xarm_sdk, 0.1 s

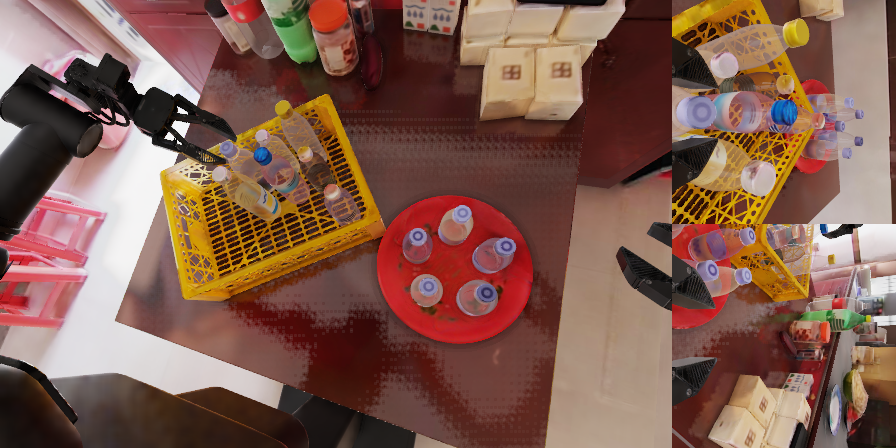R 349 -442 244, 59 71 -39, 77 -64 0, 46. L 406 233 207, -10 -81 -57, -99 13 0, 46. Camera 195 -181 731, 19 27 -94, 25 -94 -22
right.set_servo_cartesian([349.0, -442.0, 243.8, -179.9, -66.8, 50.3])
right.set_gripper_position(376)
left.set_servo_cartesian([406.0, 232.7, 206.8, -179.8, -54.9, -97.5])
left.set_gripper_position(378)

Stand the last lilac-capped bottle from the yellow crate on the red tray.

right.set_servo_cartesian([349.1, -441.9, 244.0, -179.8, -66.8, 50.2])
right.set_gripper_position(381)
left.set_servo_cartesian([407.0, 232.7, 207.7, -179.7, -55.0, -97.5])
left.set_gripper_position(7)
